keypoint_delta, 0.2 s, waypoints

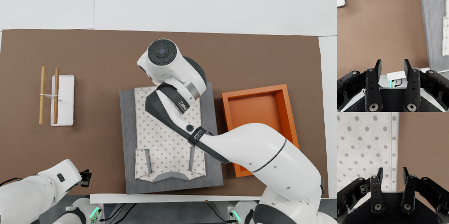R -10 756 175, 0 100 -1, -9 1 100, 44. L -296 645 -152, 0 100 0, 99 0 -17, 44. Camera 884, 1 100 9, 100 -1 0

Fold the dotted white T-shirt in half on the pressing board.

R501500501498501504502501496 L501500500494500501502500499
